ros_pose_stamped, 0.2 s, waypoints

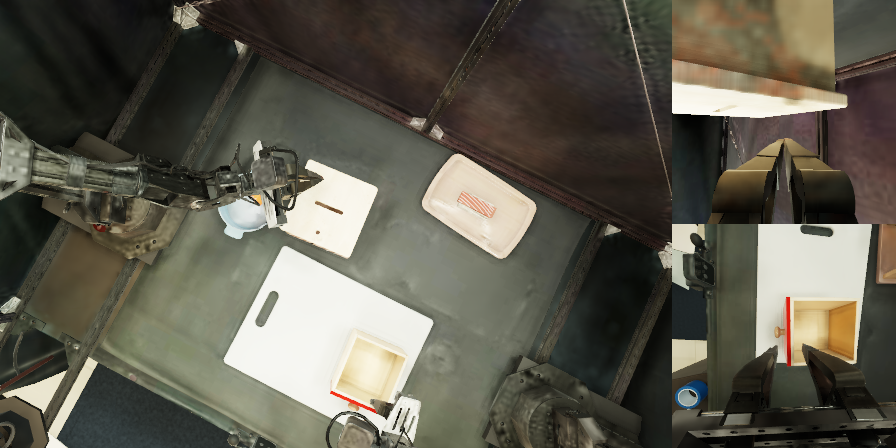R -130 -140 122, 1 43 -90, 99 9 6, 36. L 208 144 146, 57 -71 -41, 78 63 -1, 0. Camera 76 38 982, 9 4 -100, 46 -89 0
right_pose: {position: {x: -0.1299, y: -0.1398, z: 0.1224}, orientation: {x: -0.651, y: -0.726, z: -0.168, w: 0.144}}
right_gripper: {position: 0.0365}
left_pose: {position: {x: 0.2078, y: 0.1443, z: 0.1460}, orientation: {x: 0.359, y: 0.760, z: -0.235, w: 0.488}}
left_gripper: {position: 0.0000}

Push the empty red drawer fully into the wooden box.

right_pose: {position: {x: -0.1290, y: -0.1290, z: 0.0922}, orientation: {x: -0.657, y: -0.722, z: -0.168, w: 0.140}}
right_gripper: {position: 0.0376}
left_pose: {position: {x: 0.2078, y: 0.1443, z: 0.1457}, orientation: {x: 0.359, y: 0.760, z: -0.235, w: 0.488}}
